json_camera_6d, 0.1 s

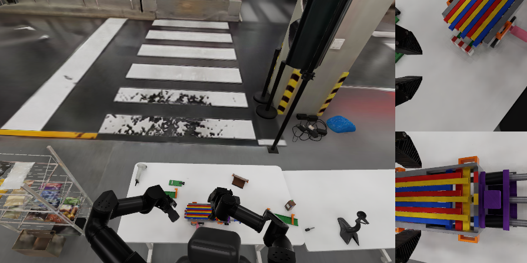R 74 505 1295, -29 65 70, -3 72 -69, 92. L -171 491 1293, 11 53 84, -79 56 -25, 34. Camera 1398, 3 -69 -72
{"right": {"position": [0.074, 0.505, 1.295], "rotation": [0.957, 0.219, 0.189, -0.029, 0.724, -0.689], "gripper": 0.092}, "left": {"position": [-0.171, 0.491, 1.293], "rotation": [0.608, 0.632, -0.481, -0.786, 0.563, -0.255], "gripper": 0.034}}

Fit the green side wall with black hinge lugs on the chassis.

{"right": {"position": [0.074, 0.504, 1.295], "rotation": [0.957, 0.219, 0.189, -0.030, 0.724, -0.690], "gripper": 0.091}, "left": {"position": [-0.195, 0.480, 1.308], "rotation": [0.542, 0.703, -0.461, -0.837, 0.500, -0.222], "gripper": 0.034}}
